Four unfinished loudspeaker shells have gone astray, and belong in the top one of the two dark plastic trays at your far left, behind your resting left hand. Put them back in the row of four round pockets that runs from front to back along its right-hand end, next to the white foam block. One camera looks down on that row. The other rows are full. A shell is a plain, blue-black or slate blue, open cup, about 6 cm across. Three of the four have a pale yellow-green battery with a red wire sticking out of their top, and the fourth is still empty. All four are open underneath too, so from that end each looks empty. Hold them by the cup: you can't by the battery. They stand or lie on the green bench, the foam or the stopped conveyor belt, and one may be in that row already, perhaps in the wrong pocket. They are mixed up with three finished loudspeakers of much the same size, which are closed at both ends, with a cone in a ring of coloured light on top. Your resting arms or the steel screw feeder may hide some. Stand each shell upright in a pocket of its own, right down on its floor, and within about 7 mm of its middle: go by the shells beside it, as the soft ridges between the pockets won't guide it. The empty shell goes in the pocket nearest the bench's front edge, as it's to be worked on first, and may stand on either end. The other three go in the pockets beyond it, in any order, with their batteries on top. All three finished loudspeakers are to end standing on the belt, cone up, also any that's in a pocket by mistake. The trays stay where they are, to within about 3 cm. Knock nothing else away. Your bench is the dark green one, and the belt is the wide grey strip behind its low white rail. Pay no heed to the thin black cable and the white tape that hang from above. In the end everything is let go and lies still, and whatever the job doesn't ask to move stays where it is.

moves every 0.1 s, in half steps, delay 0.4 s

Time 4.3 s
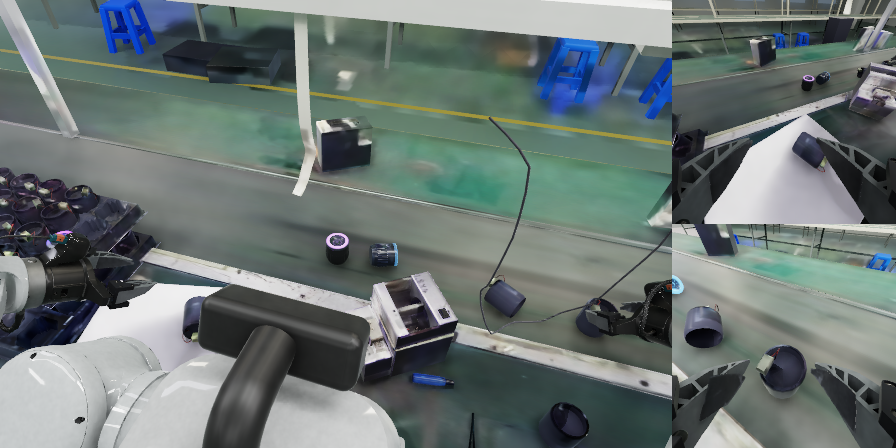C543 R642677376483564575598500522080e594638275 L413644372554558561576498435079e389638262

R498510507
R498510507
R497510505
R495510505
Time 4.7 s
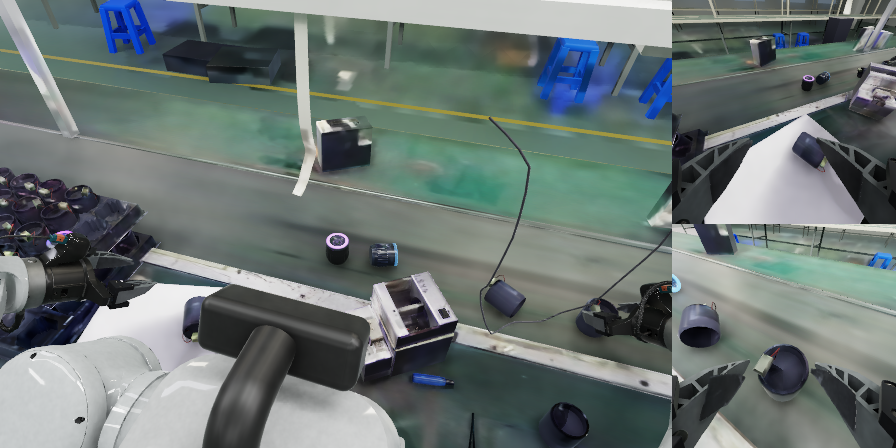C543 R642679377483564575598500522080e594638276 L413644372554558561576498435079e389638262

R497510505
R498510507
R498510507
R496510507
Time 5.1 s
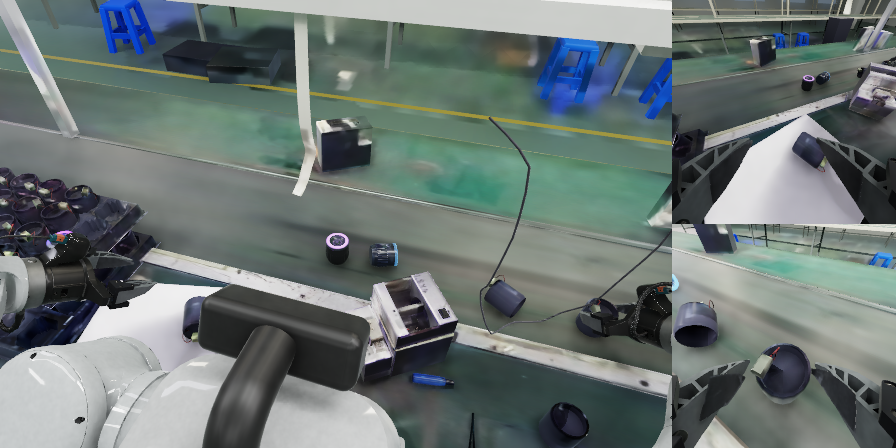C543 R641681378483564575598500522080e594638277 L413644372554558561576498435079e389638262

R497506505
R499502502498498501460
R499500502498500501460
R499498502500500500460
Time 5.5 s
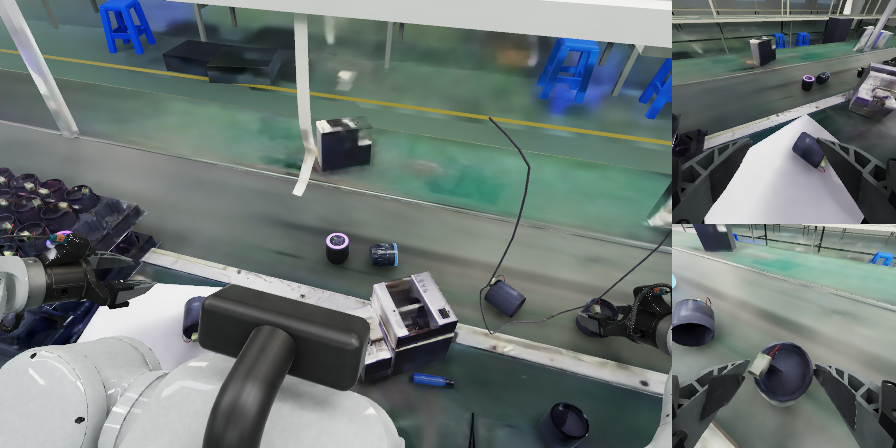C543 R641683378483564575598500522080e593638278 L413644372554558561576498435079e389638262

R499498502502500499460
R500500500500500500460
R500500500500500500460
hold
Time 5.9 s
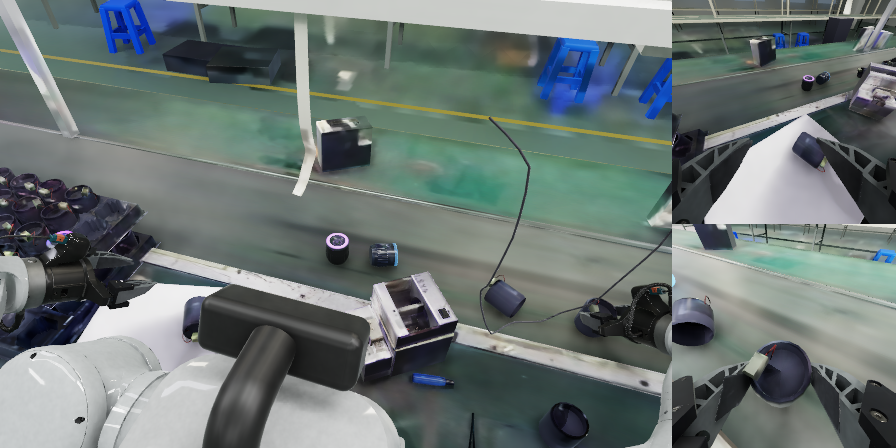C543 R641683379483565574598500522062e593638279 L413644372554558561576498435079e389638262

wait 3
R500482500
R500464500
R504444499
R504436499
R504456501
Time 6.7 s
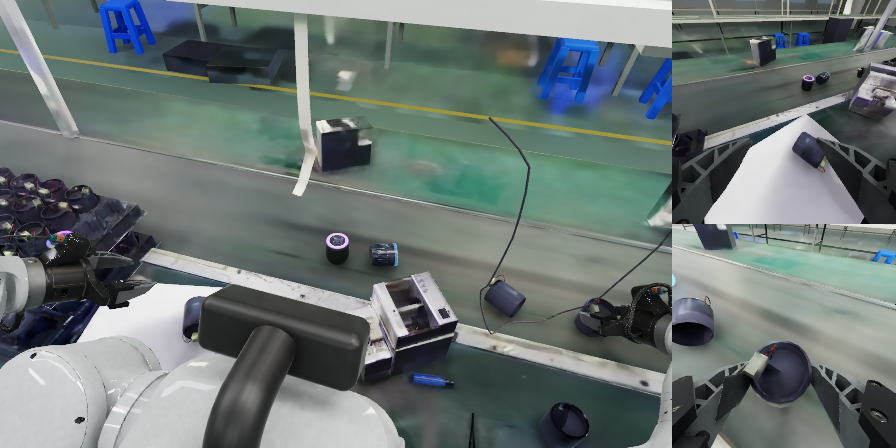C543 R641683379483564575598500522062e593638279 L413644372554558561576498435079e389638262

R504482501
hold
hold
R495500505e500502500
